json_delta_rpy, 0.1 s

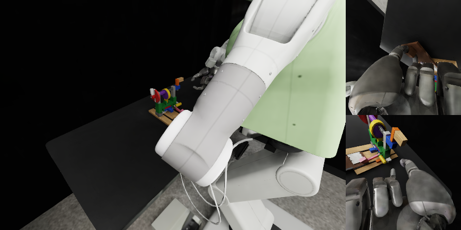R 424 -163 162, 67 68 -31, 51 -12 85, 29, tips -46 -77 197, -44 -114 198, -24 -79 96, -4 -83 91, 16 -88 80. L 259 43 35, -6 -52 -85, 99 -11 0, 23, tips -43 78 196, -43 111 196, -25 76 99, -5 79 94, 14 82 85. Camera -67 610 564, 53 -62 -57, -76 -65 0

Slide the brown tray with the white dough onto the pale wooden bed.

{"right": {"grip": 0.33}, "left": {"position": {"x": 3.7, "y": -0.5, "z": 0.6}, "grip": 0.00}}
